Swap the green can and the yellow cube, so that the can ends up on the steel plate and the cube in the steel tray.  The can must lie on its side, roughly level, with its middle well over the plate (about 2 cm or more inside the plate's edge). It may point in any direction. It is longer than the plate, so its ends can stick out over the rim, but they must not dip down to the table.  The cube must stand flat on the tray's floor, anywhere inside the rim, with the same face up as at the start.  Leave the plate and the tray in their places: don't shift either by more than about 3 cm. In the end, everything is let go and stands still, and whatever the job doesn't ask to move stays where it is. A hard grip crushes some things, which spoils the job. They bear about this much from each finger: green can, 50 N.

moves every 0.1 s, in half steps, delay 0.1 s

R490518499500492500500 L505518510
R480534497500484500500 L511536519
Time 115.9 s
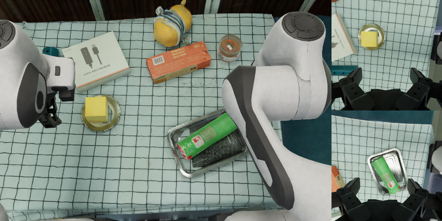C571 R559705325500600498504498400085e564620208 L434703324501600502505502400085e439619205

R462564496502476500500 L520566535
R446592493502472500500 L529596546
R434620490500470500500 L539626556
R427636487498468502500 L546642563492500500500
R427644489498470502500 L548652565492498500500
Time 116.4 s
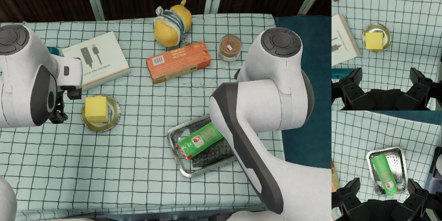C571 R552716324501600501517500402085e565619210 L436714330500600505504505400085e439616214

R426648491498470504500 L548654565492498500500
R432650492496470504500 L544656561492496498500
R436650492496470504500 L543656557494496498500
R450638493496472502500 L535638548494496498500
R460626496494472502500 L531622542494496498500
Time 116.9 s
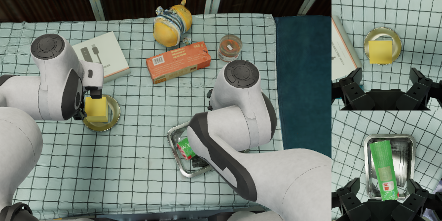C571 R540740323501600502536502407085e565614225 L442741341500600503503503400085e439611241

R472602496494472502500 L524596530494496500500
R482584499496470502500 L519576523
R488556499498478502500 L515548515
R492534500498488502500 L511526511
R496518500498494502500 L510512507
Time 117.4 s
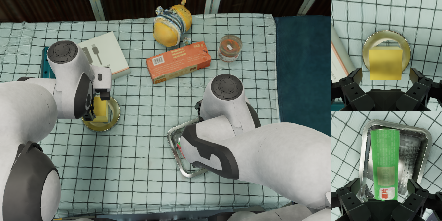C571 R536756322501600501550500413085e561611243 L445756344500600500504500400085e439614260

R496510502 L510506507
R496508504 L510504505
R496508504 L508506502
R496508502 L508506502
R496508502 L504506502
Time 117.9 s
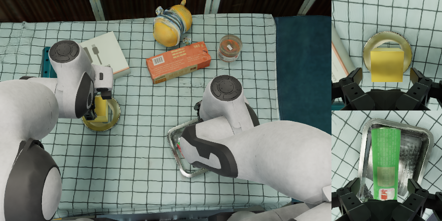C571 R536756322500600501552500414085e561611245 L446756345500600500505500400085e439614261

R498506502 L502506502
R498504502 L498506502
L498504502
hold
hold
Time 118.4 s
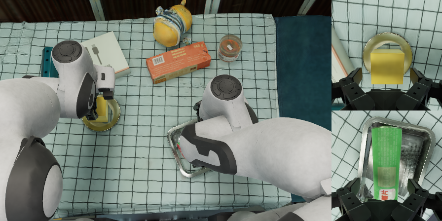C571 R536757322500600500552500414085e560611247 L446757345500600500505500400085e440614262

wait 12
R502518500 L496514500
R504536502 L494530504
R504560500 L494548502
R504574498 L496560500
R506570496 L498558498
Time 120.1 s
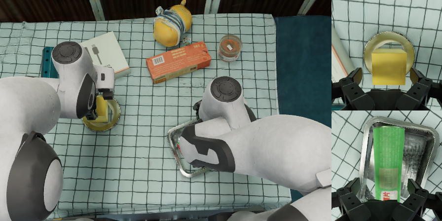C571 R536760323499600501552502414085e559612250 L445760346500600501504501400085e440615265

R506566498 L498552496
R506556500 L500544498
R506546504 L500534500
R505540508 L500530502
R505534510 L500526504
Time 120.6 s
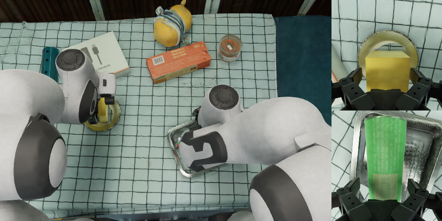C571 R536769321499600500552501414085e556613262 L445767345500600500504500400085e439618272

R505532510 L498524504
R505528508 L498522504
R505526508 L500520504
R503522508 L500516506
R503516508 L500512506
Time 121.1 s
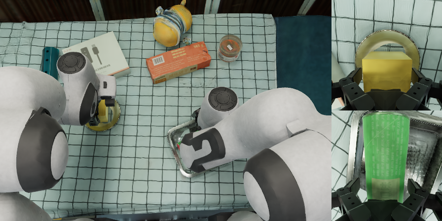C571 R536773321499600500552501415085e555615267 L445770345500600500504500400085e439619274

R504512506500500498460 L500508504500500500460
R504510504500500498460 L500506504500500500460
R504508502500500498460 L500506502500500500460
R504508502500500498460 L500504500500500500460
R506508498500500498460 L500504498500500500460
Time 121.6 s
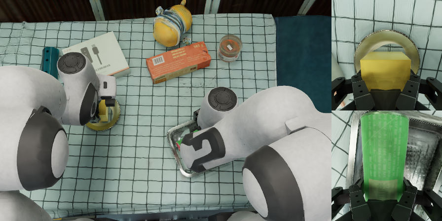C571 R536773322499600500552501415058e555615268 L445771345500600500504500400058e439619275

R506508496500500498460 L500504496500500500460
R506508496500500498460 L500504496500500500460
R506508496500500498460 L500504496500500500460
R506508496 L500504496
R506508496 L500504496
R506508496 L500504496
R506508496 L500504496
R506508496 L500504496
R506508496 L500504496
R506508496 L500504496
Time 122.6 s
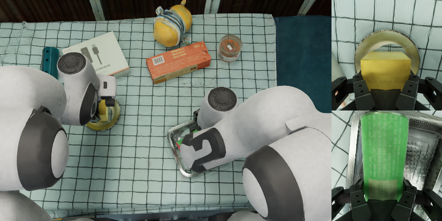C571 R536773322499600500553501415057e555615268 L445771345500600501504501400056e439619275

R506508496 L500504496
R506508496 L500502496
R506508496 L500502496
R506508496
R506508496
R506508496
R506488496 L500482498
R506468496 L500464498
R506430496 L496426496
R506392496 L494388494
R470360506 L463368476
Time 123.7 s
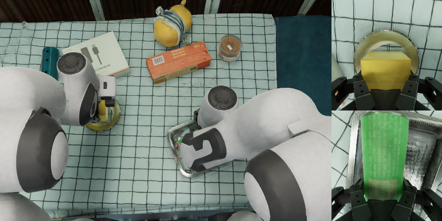C571 R536771322500600499552500415057e556614264 L445769344499600500504500400056e439618272

R433344516 L433358456
R382372525 L400382428
R346410531 L380412406
R325456535 L374442396502502496490
R319490539496504498490 L374462394502504496490
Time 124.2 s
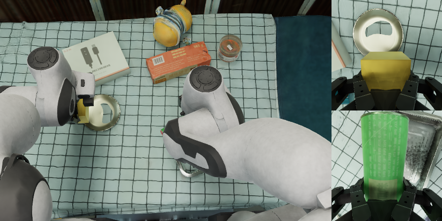C571 R520749326499600503554503416057e559611245 L430753337498600499506500400056e437612252

R319512547492504498490 L376472398502504496490
R318522555492504498490 L378474402502506498490
R320526561492504496490 L389474415504506498490
R320524563494504494490 L402472426504506498490
R318524563494502494490 L425472443504506498490
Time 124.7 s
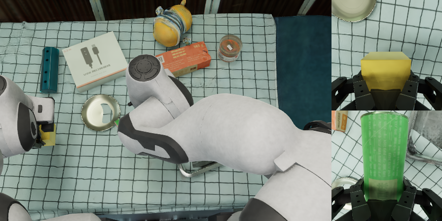C571 R486747332497600502553503415057e549614260 L406752318499600499507499400056e435611239

R318524565496502494490 L443472456504506498490
R332536562498502494490 L470474474502506498490
R348550559498502494490 L487474485502506498490
R389568549498504494490 L498476494502508498490
R423582543500504494490 L500476496502508498490
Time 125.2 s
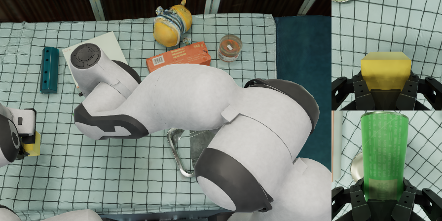C571 R454752339497600500553501416057e536625280 L397752312499600499508499400056e434611234

R462578538502504492490 L500476498502508498490
R484566531504504492490 L500476498502506498490
R492536528506502494490 L500476500
R495512524506502496490 L500480500
R495496524508502498490 L498486500
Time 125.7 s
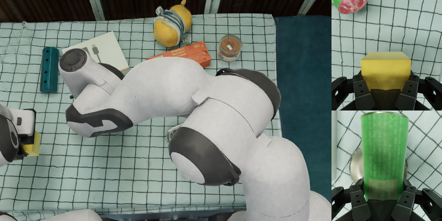C571 R447766342499600497553498415057e527635289 L397750311500600499505499400056e435612232

R497490522508502498490 L500496500
R499490520508502498490
R499492518508502498490 L502508498
R499494516506502498490 L502508500
R499496510 L502506502
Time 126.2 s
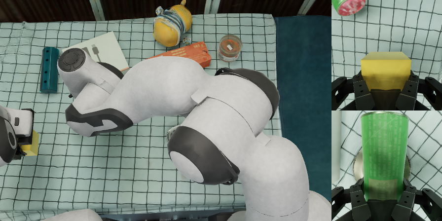C571 R447765343499600499553499415057e527635289 L397748311500600500504500400056e436612229

R502498506 L500504504
L500504504
L500504504
L500504504
L500504504
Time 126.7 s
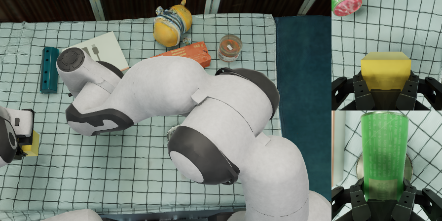C571 R447765345500600500552500415057e527635289 L397748311500600500505500400056e436612229

L498504504
L498504504
L498504504
L498502504
L498500504
L498500504
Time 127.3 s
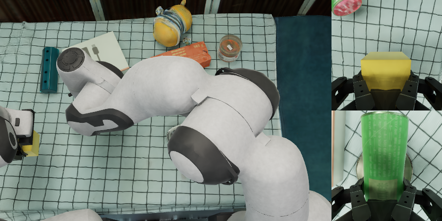C571 R447765345500600500552500415057e527635290 L397749311500600500505500400056e436612230

L500498504
L500498504
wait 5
R500514498
R500528498
R500534500
R498536502
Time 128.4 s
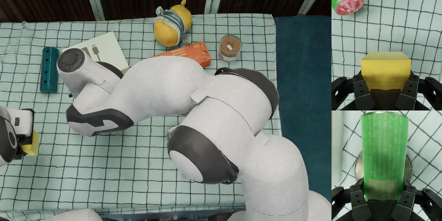C571 R447766344500600500552500415057e527636290 L397749311500600500505500400056e436612230

R496530504
R494522504
R494512506
R492504505
R492502505502500502528
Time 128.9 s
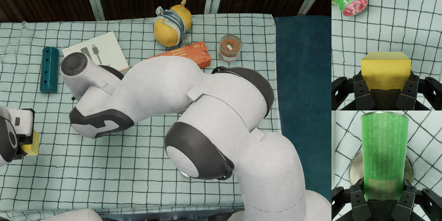C571 R448771344501600499552499415057e526638292 L397749312500600500505500400056e436612230

R492502505502500502528
R492502505502500502528
R494502506502500500519
R496484504502500500507
R496464502
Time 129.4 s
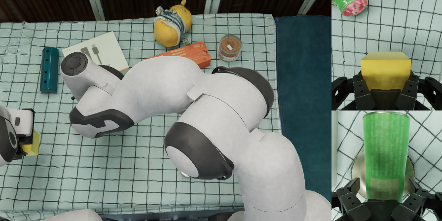C571 R447770344500600500552500415085e526637291 L397749312500600500505500400056e436612230

R498426500
R502390496
R535354486
R564330476
R619356461494500498500 L518496499
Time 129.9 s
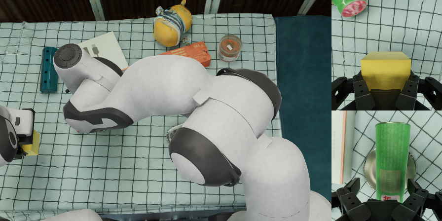C571 R446758347499600503552503415085e529633287 L397749312500600500505500400056e436612230

R669392450492500498500 L536494500
R706440441492500498500 L572486502500498500490
R722474436492502498500 L600480502502494502490
R723490434494504500500 L636472500504490502490
R714494435 L661464494504488502490
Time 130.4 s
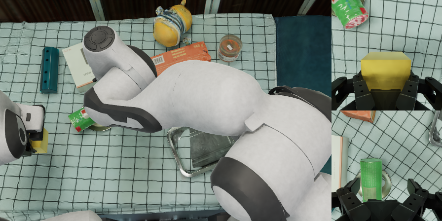C571 R473742345501600501551500414085e543619271 L406749314501600498504498400056e437612229

R710492439498504504500 L673462489506486502490
R708488441 L673462487506486502490
R704486441500504504500 L667468486508484502490
R702486442502504504500 L663476488506484502490
R698488442502506504500 L659484490506484502490
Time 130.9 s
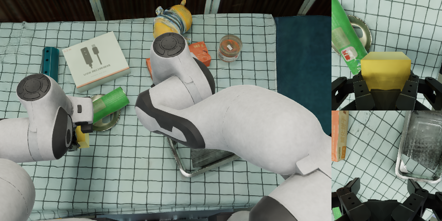C571 R510741339502600500548499412085e555612254 L440743316501600498511498401056e440614220

R696490442502506506500 L657492492504484502490
R694492442502504506500 L656496498504484502490
R692492444502504506500 L656500506502484502490
R692492444 L660510512502484502490
R692494446502502502500 L661520516500482502490
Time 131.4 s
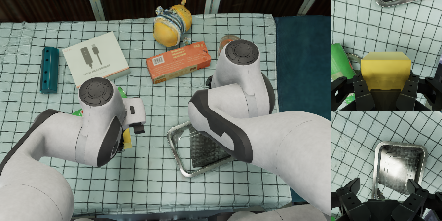C571 R547740333500600500544499410085e563611238 L471741314500600501518501402056e441614220

R692494446502502500500 L665526520500482500490
R688494444500502500500 L667530522498482498490
R686494443500502502500 L669530524500484498490
R682496445498502502500 L667528526500484498490
R664496448 L664532530502484500490
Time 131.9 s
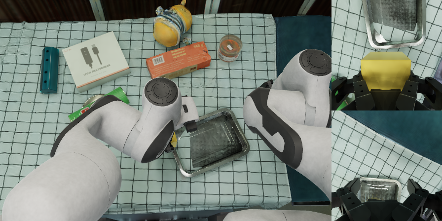C571 R584739328501600501541501409085e566613229 L504744314500600500526500403056e448612237

R645496455498502502500 L662538532502484500490
R610496467 L646554533502484500490
R586500473494502502500 L632570532500484498490
R549506481494500502500 L596586530500488498490
R525510484492498502500 L566594528500492498490
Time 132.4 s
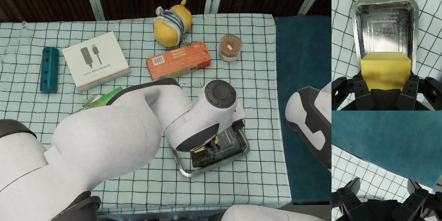C571 R608737323501600504537503407085e567613228 L533751315499600500534500406056e456616261

R509512485492496502500 L532584528
R503512484492496502500 L510570529
R503510484492496502500 L498540528508498500490
R503508486494496502500 L494516528510498501490
R503506486494496502500 L492498526510498501490
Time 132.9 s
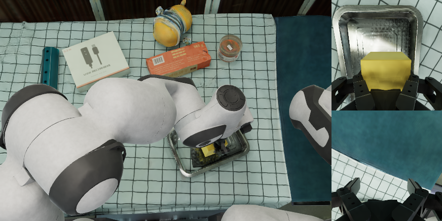C571 R610738322501600503537502407085e568613230 L540765315500600496535496407056e462625278

R503504490 L492492526510498499490
R502502494 L490492525510498499490
L491492523510498501490
L489494519510498501490
L491494513508500500490
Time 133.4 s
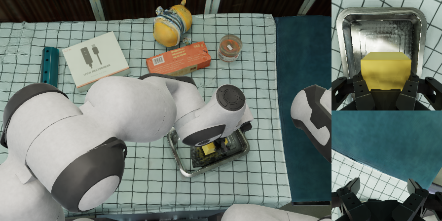C571 R611739321500600500539500408085e568612231 L540765317500600498536498407056e463625279

L494494506
L494494500
L494494496
L492496496
L492498496
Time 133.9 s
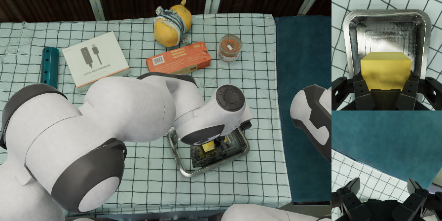C571 R611739321500600500539500408085e568612231 L540765319500600501536501407056e463625278

L494500496
L496502498
hold
hold
hold
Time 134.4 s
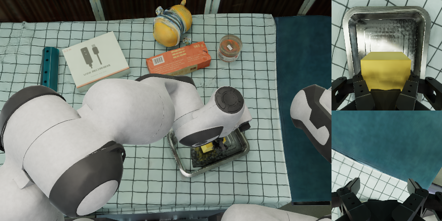C571 R611739321500600500539500408085e568612231 L538764318500600501536501407056e462624277

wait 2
L502514500
L502528500
L502536500
L504542498
L508540497
L510536499
L510528499
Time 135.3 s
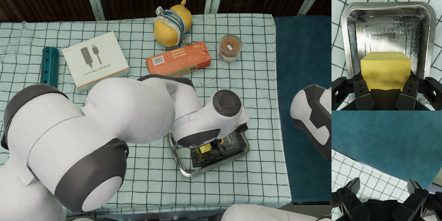C571 R610739321500600500539500408085e568612231 L537768318500600502536502407056e463625278

L510520501
L512514503496500500529
L512512503496500500529
L512512503496500500529
L512512503496500500522
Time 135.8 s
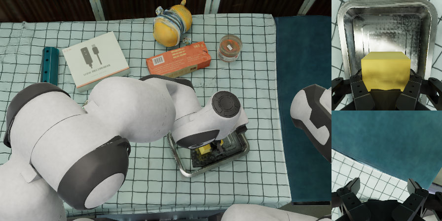C571 R610739321500600500539500408085e568612231 L537769318500600502536502407069e464626279

L512496503496500500510
L510478503
L506444500
L500412496
L494380496
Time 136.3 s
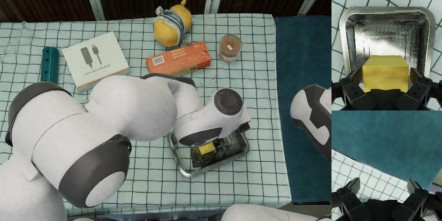C571 R610739321500600500539500408085e568612231 L540768318501600501537501407085e464626279

L484356497
L478364497
L474382494
L475424490
L477460487
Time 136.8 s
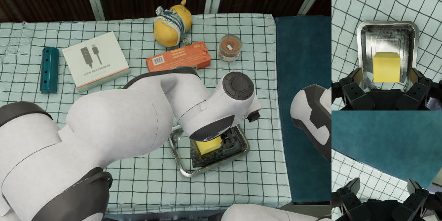C571 R610739321500600500539500408085e568612231 L541747320501600502537501407085e459619267

L479486485
L481498485494502502500
L481500485494502502500
L483498485494502502500
L485498489
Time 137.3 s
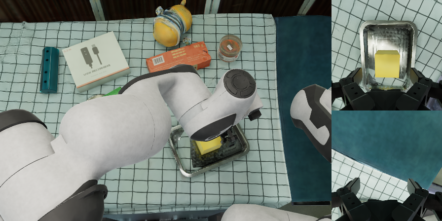C571 R610739321500600500539500408085e568612231 L541744319500600501537501407085e458617264

L488494493
L490492495
L494492498
L496494498
L498496500
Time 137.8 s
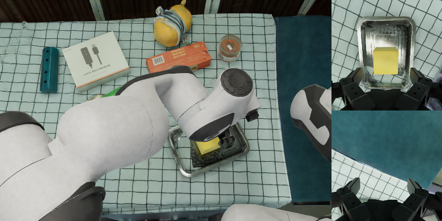C571 R610739321500600500539500408085e568612231 L539744318500600500536500407085e457617263

hold
hold
hold
L502502500
L502502500
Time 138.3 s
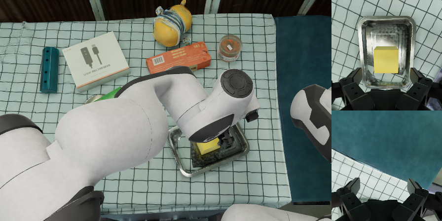C571 R610739321500600500539500408085e568612231 L538743318499600500536501407085e457616262

hold
hold
hold
hold
hold
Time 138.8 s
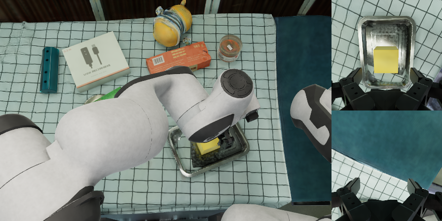C571 R610739321500600500539500408085e568612231 L538743318500600500536501407085e457616262

hold
hold
hold
hold
hold
